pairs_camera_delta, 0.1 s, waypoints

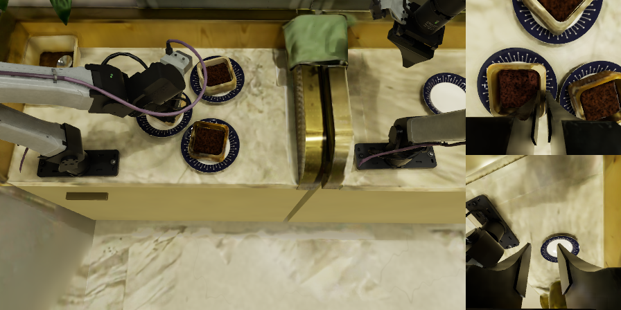R 393 -225 764, -22 27 94, 35 -88 33, 39. L -141 -117 852, 35 -24 91, 87 45 -21, 9. Camera 830, 0 -35 -94

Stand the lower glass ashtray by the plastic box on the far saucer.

R: position x=+0 y=+0 z=+0 rotation rx=+0.0 ry=+0.1 rz=+0.1 grip=+1 | L: position x=-12 y=+4 z=+14 rotation rx=+1.0 ry=-3.0 rz=-0.1 grip=-9
